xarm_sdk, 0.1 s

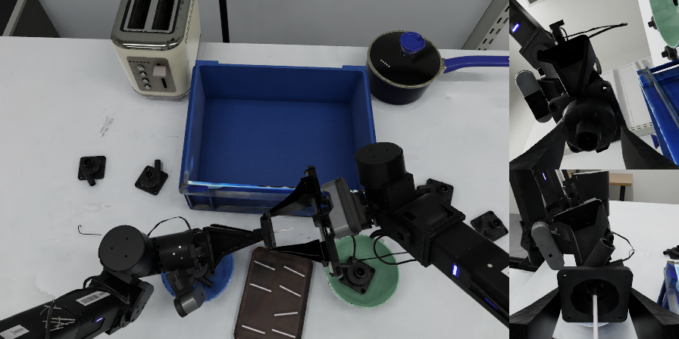R 231 8 180, -19 95 -24, 98 19 0, 53. L 224 42 174, 19 -98 8, 37 -1 -93, 40. Camera 41 32 776, 44 1 -90, 3 -100 0
right.set_servo_cartesian([231.1, 7.6, 180.0, -179.7, -76.4, 100.9])
right.set_gripper_position(517)
left.set_servo_cartesian([224.2, 41.8, 174.0, -84.9, 20.9, -167.3])
left.set_gripper_position(383)

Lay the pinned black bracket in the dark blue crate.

right.set_servo_cartesian([231.9, 1.3, 179.5, -177.9, -76.1, 99.2])
right.set_gripper_position(127)
left.set_servo_cartesian([223.7, 47.3, 173.2, -84.9, 20.9, -167.3])
